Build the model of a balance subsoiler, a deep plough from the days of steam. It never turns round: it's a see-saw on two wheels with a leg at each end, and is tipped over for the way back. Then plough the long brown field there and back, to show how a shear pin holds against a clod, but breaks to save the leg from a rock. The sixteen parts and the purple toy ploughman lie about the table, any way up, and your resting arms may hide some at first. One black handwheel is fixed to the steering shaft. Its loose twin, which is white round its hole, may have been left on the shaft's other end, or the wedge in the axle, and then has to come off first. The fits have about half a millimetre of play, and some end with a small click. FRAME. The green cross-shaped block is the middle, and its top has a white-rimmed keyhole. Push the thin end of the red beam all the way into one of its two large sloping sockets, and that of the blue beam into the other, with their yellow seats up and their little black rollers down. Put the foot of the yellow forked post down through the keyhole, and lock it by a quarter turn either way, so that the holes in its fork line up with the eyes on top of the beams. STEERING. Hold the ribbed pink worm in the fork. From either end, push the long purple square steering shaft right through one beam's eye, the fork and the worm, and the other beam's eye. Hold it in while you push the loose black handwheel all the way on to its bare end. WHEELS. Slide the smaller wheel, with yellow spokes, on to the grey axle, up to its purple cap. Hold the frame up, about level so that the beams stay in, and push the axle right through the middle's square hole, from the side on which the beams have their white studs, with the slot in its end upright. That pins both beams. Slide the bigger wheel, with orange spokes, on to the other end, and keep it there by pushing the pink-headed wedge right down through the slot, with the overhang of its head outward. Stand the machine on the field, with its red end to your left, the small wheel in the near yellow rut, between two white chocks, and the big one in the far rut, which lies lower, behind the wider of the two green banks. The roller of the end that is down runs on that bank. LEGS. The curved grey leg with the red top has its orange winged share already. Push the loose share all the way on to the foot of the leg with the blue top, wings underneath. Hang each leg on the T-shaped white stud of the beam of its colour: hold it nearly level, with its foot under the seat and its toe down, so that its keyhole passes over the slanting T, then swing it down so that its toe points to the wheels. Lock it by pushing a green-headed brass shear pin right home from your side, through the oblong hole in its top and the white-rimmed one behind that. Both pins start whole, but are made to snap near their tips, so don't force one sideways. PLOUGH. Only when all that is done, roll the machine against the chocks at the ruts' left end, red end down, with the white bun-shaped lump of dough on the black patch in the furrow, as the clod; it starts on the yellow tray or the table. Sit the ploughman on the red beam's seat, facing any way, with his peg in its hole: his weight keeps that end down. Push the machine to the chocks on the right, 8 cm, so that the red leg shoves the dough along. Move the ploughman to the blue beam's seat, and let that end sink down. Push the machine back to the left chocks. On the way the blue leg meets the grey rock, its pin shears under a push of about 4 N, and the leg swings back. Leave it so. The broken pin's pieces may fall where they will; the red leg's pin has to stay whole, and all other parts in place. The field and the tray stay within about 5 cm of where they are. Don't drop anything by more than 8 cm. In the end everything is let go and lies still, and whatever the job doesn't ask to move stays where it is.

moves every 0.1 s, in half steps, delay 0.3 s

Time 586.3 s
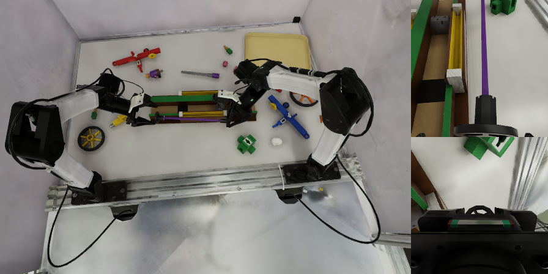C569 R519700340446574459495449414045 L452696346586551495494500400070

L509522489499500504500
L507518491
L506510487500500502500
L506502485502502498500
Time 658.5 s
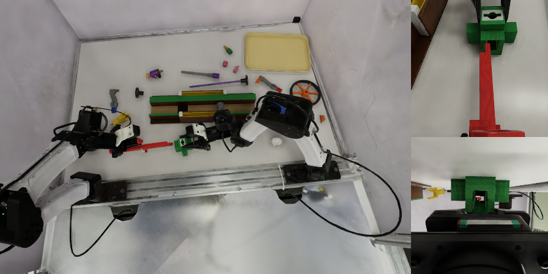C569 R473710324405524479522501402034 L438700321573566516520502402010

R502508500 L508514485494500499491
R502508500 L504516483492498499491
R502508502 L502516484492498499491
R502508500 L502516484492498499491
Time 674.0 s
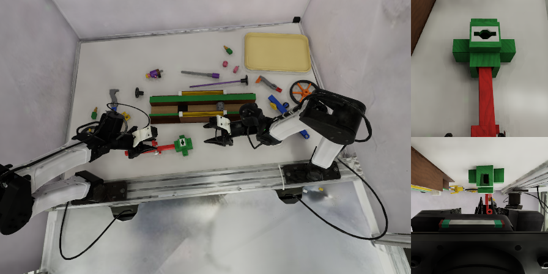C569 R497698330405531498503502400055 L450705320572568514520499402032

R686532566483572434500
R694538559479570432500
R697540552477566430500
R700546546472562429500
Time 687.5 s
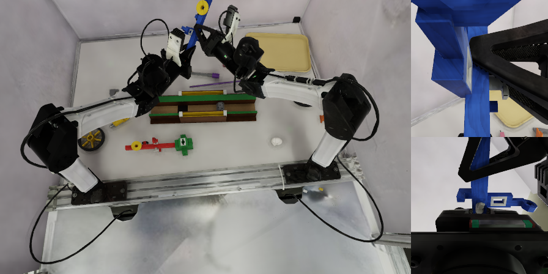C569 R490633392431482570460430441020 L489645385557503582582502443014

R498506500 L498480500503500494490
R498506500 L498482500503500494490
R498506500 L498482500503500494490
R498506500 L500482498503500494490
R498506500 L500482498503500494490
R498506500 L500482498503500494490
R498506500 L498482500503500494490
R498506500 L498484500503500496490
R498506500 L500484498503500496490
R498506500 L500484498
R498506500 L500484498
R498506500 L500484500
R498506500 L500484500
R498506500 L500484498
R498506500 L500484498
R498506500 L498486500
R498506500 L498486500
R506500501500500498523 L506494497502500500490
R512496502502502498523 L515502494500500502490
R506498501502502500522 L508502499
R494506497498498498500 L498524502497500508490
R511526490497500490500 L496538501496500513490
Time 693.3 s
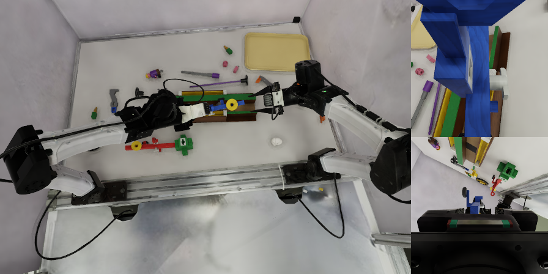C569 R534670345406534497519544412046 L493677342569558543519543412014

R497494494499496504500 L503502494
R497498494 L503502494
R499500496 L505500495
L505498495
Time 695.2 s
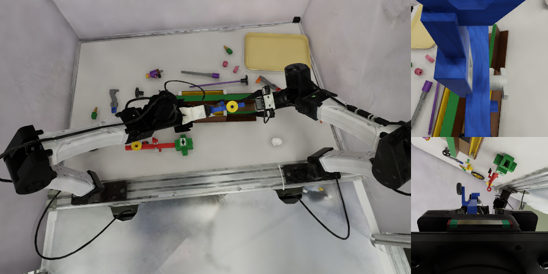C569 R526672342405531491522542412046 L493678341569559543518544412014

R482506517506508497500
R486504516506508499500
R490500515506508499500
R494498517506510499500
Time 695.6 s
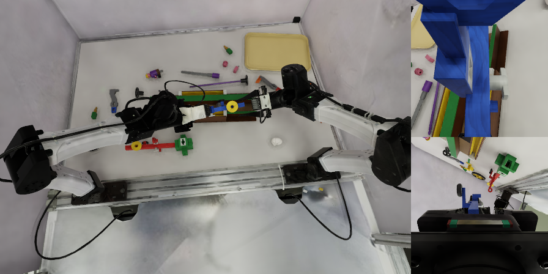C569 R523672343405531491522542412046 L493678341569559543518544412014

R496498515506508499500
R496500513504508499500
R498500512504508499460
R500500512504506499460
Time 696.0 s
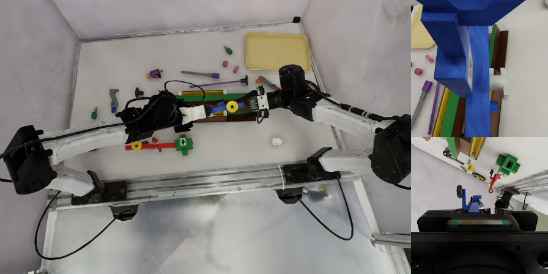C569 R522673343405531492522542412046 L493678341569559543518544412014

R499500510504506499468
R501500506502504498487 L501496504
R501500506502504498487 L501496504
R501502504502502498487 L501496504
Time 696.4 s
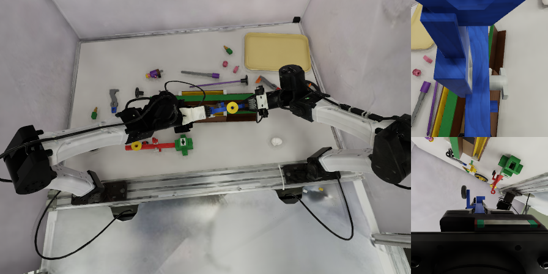C569 R522673344405531494520543412013 L494678340569559542516544412014

R501502504 L501496504
R501500504 L501496504
L502496502
L502496502
L502496502
L501496504
L501496504
L502496502
L502496502
L502496502
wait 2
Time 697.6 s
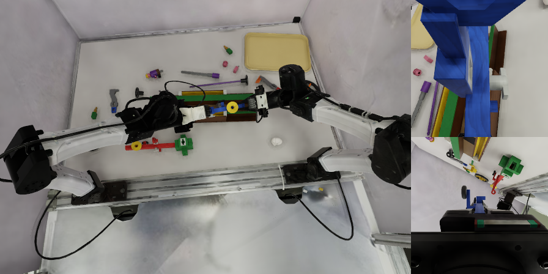C569 R521672344405531494520544412013 L493678340569559543517544412014

hold
R500490502502498502490 L503494506501500496523
R501478504504496503490 L503490510501502494523
R500490502502498502490 L503496504499502496521
R496492497501498506490 L497512492497502506500
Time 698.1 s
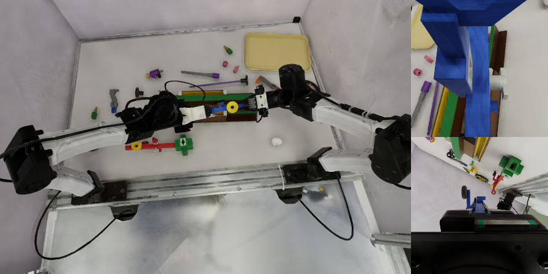C569 R521672344405532494520544412013 L494678340569559543517544412014

R496490497503498508490 L484494486495500505500
R495488495503496508490 L477466481496498501500
R495488493501494510490 L450448460488494502500
R495486491501492510490 L427434437480490505500
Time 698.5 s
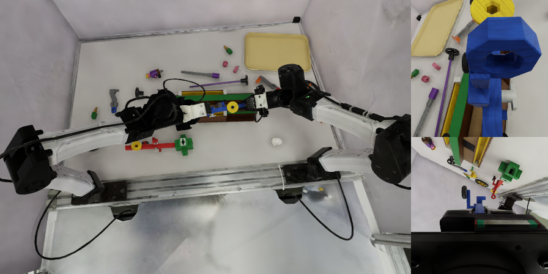C569 R522674345407536497519542411013 L495674342571554545520546414035

R494486489501492510490 L400420415463474511500
R494486489501492510490 L385428394444462520500
R494486489501492510490 L358470404419444529500
R494488489499492510490 L328516424398430538500
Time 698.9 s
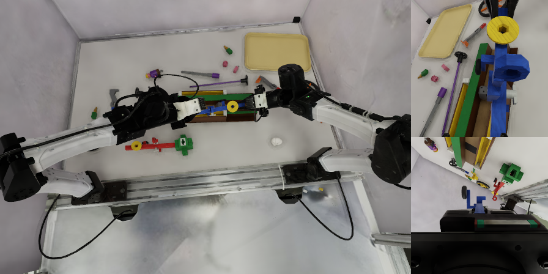C569 R522674346407536498518543411013 L489660338572550548528543414035

R497488490499494508490 L306586480391420545500
R497492494499496504490 L297628519393418547500
R500496498 L319648538407430543500
L357644531418448535500
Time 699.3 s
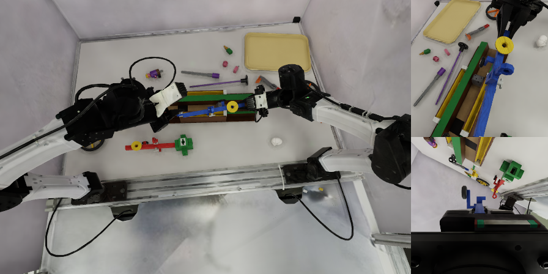C569 R522673345406533496519544412013 L475643331561563548551516415035

L406618505434470523500
L436596490448484515500
R519528493489502493490 L482586458459510514505
R538556485476502487490 L516588435468530516505
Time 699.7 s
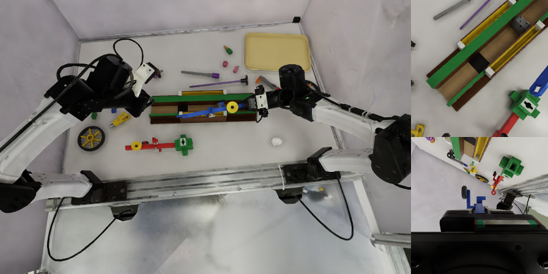C569 R522673344405532495520544412014 L451660345533585541578500438035

R569592473457502480490 L554614408473560522513
R592618463442504471490 L582634392477582527510
R596630461439504470490 L600646386482596529516
R589636454438500472490 L602646387484602528510
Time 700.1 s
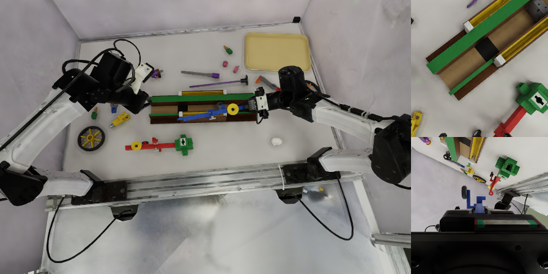C569 R524678342406534492521536409014 L452667343532589533576497435043

R548614455455496480490 L574634405488588528511
R513586462470494488490 L548624419490574528505
R490550471488494498490 L514604442491548521500
R481530482 L496588456490530517500
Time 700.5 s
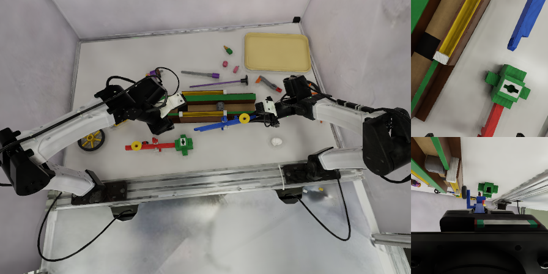C569 R536695340411544487519509402014 L468683332533593518545501411059

R487516492 L481564464488518516500
R494508499 L475548465488512516500
R498504498 L471538464486512516500
R501506496 L466536460486510516500
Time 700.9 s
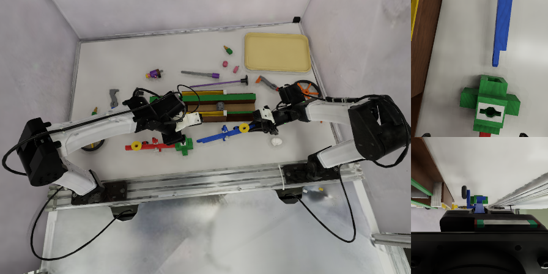C569 R536704336413545481522500402014 L476695328532594512525504403063

R503508494 L464538460484510518500
R503508492 L464538458484510518500
R503508492 L464534460484508518500
R503508494 L469526466486506514500
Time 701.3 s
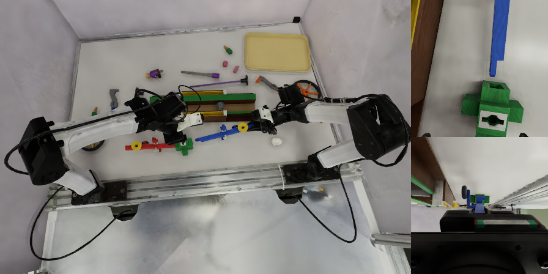C569 R535703336412544482521502402014 L477696328533594513523505403063

R503506496 L476516475489504512500
R502504498 L486508484493502507500
L493504491
L497500496
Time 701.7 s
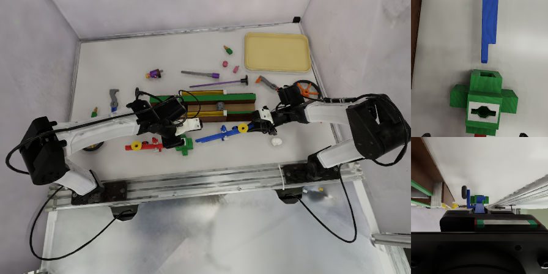C569 R536704336412545481521501402014 L474699325528596508520502402063

hold
hold
L503498504
L503498504
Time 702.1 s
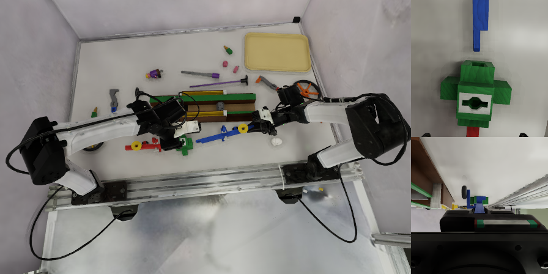C569 R536705336413545481521500402014 L472700323525597505519500402063

L503498504
L503498504
L503498504
L503498504
L503498504
L503498504
L503498504
L503498504
L503498504
L504508514501510496500
L503518526501520496500
L507526523504518497500
L508530515504510499500
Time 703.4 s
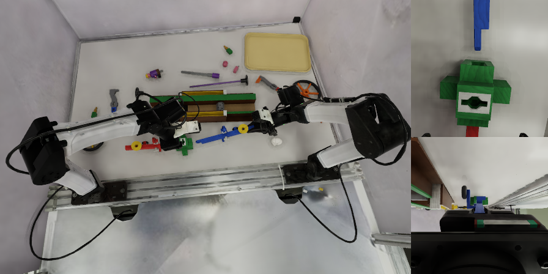C569 R536705335413545481521499402014 L472700323525597505519500402063

L513526506506506497500
L511528505
L508532503
L508532501
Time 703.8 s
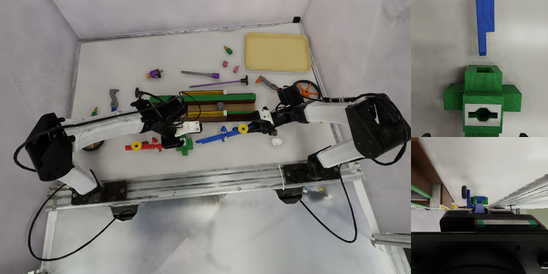C569 R536705335413545481521499402014 L473704325526597504513501401063

L508524501
L508520499
L508520499
L504518497
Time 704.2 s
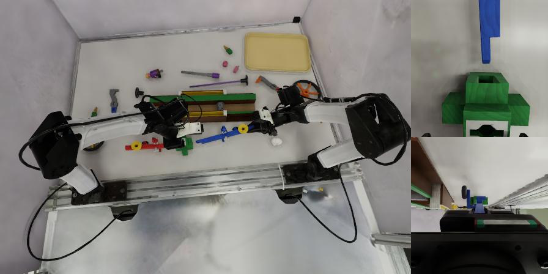C569 R536705335413545481521499402014 L474708326526596504513501401063

L502516498
L502510500
L501508496498502500500
L501508492496502499500
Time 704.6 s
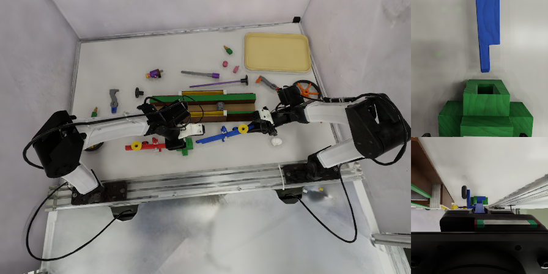C569 R536705335413545481521499402014 L476710326527596505512501401063

L501506492496502499460
L501504492498502498460
L501504494498502498460
L499504494498502500467
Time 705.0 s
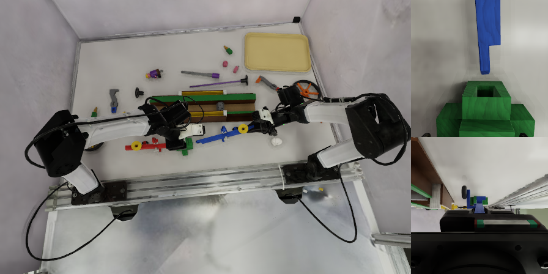C569 R536705335413545481521499402014 L476711326527596504512501401056

L499504494498502500467
L499504494498502500467
L499504494
L499504494
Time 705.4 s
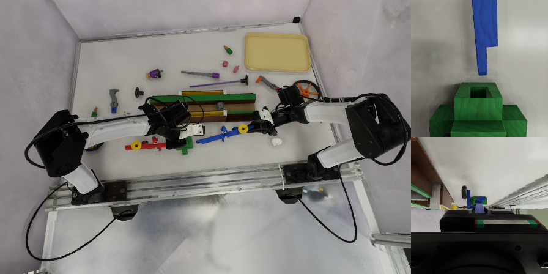C569 R536705335413545481521499402014 L476711325528596504512500401034

L499504494
L499504494
L499504494
L499504494
L499504494
L499504496
L499504496
L499504496
L499504496
L499504496
L499504496
L499504496
R501492494504506501490 L499504496
R500486488506510501490 L499504496
R501486480506516501490 L499504496
R501490476504518499490 L499504496
R500500484500516498490 L499504496
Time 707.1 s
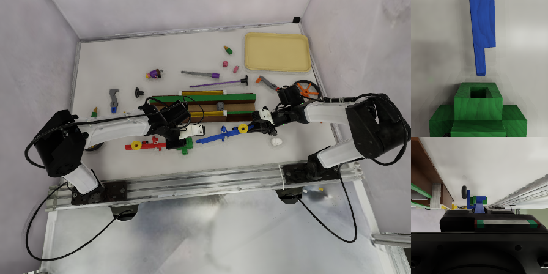C569 R536704335412545482521500402014 L476711325528596504511500401034

R497510494496514497490 L499504496
R492516503493510495490 L499504496
R490518501493508495490 L499504496
R488520498495506495490 L499504496
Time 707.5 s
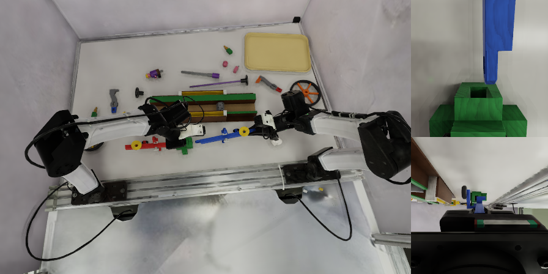C569 R536702332411543487516504401014 L476711325528596504511500401034

R486518498497506494490 L499504496
R490514499499506494490 L499504496
R494512501499506496490 L499504496
R500510502499506496490 L499504496
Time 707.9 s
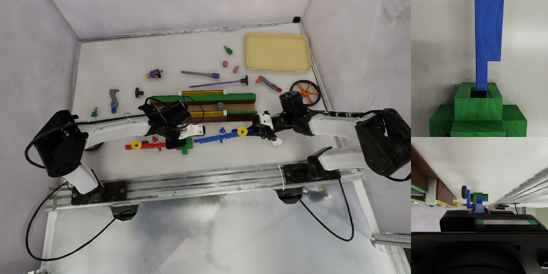C569 R534703331411544488514502401014 L476711325528596504511500401034

R502510502499506496490 L499504496
R502512500497504496490 L499504496
R502512498497504496490 L499504496
R502510498 L499504496
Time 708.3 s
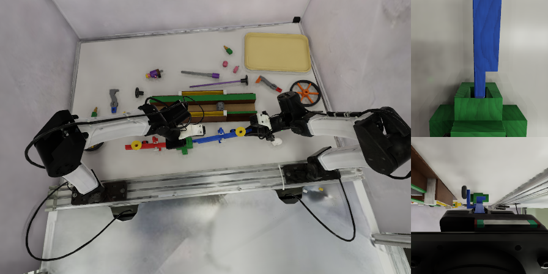C569 R533703332411544488514502401014 L476711325528596504511500401034

R502506498 L499504496
L499504496
L499504496
L499504496
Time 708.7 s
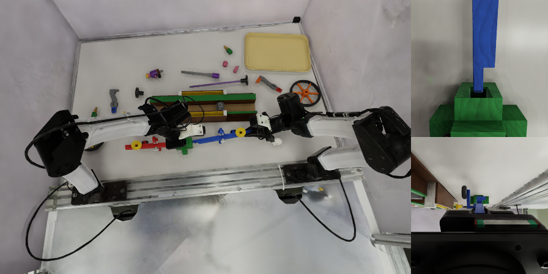C569 R533705331411545489512500401014 L476711325528596504511500401034

L499504496
L499504496
R496494503 L499504496
R491492505502498502490 L499504496
R487488508 L499504496
R483484512504500503490 L499504496
R482482519506500503490 L499504496
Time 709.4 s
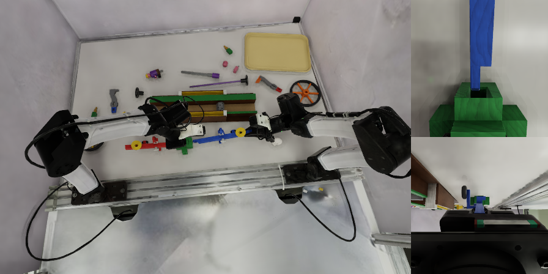C569 R533705331412545489512500401014 L476711325528596504511500401034

R479482521506500503490 L499504496
R477486521506500503490 L499504496
R475488524 L499504496
R475488526 L499504496
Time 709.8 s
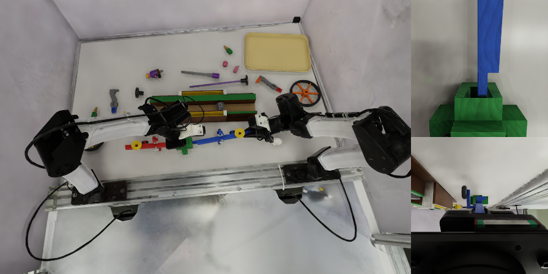C569 R532705331412545489513501401014 L476711325528596504511500401034

R477486527504502503490 L499504496
R475486526506502503490 L499504496
R475486522504502503490 L499504496
R480490515 L499504496
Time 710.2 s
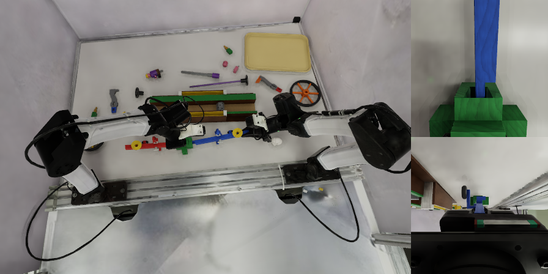C569 R530705332412546488514500401014 L476711325528596504511500401034

R487492512 L499504496
R495496509502502502490 L499504496
R499500504 L499504496
R501502504500502500490 L499504496
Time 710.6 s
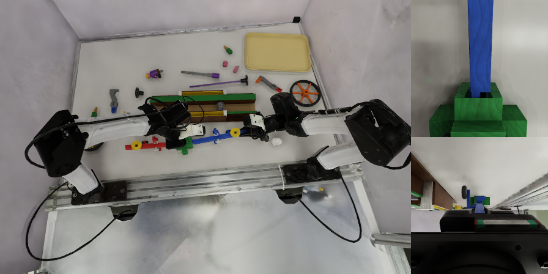C569 R528706332412546488513500401014 L476711325528596504511500401034

L499504496
R499500504 L499504496
R494502503 L499504496
R492506499 L499504496
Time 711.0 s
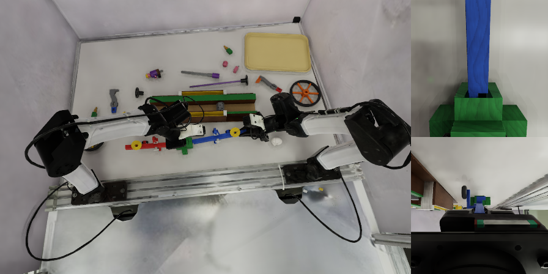C569 R528706332412546488513500401014 L476711325528596504511500401034

R488506500 L499504496
R488506500 L499504496
R486502504 L499504496
R485498506502502502490 L499504496
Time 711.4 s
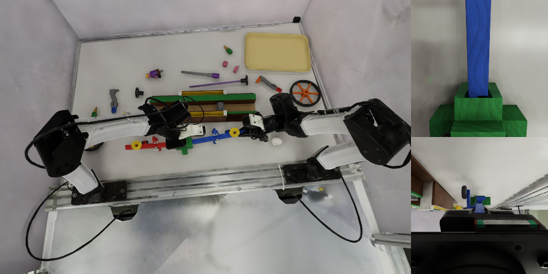C569 R528706332412546488513500401014 L476711325528596504511500401034

R481496509 L499504496
R477492511504500503490 L499504496
R474488514506500503490 L499504496
R482488513 L499504496
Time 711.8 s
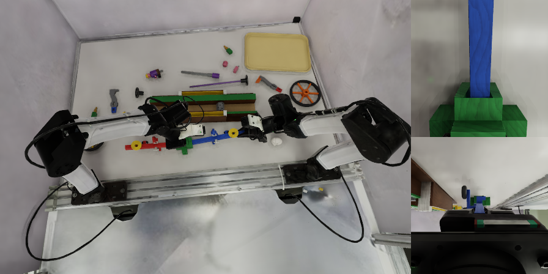C569 R527706331412546488513500401014 L476711325528596503512500401034

R478488513 L499504496
R475488511 L499504496
R475490511 L499504496
R473490510 L499504496
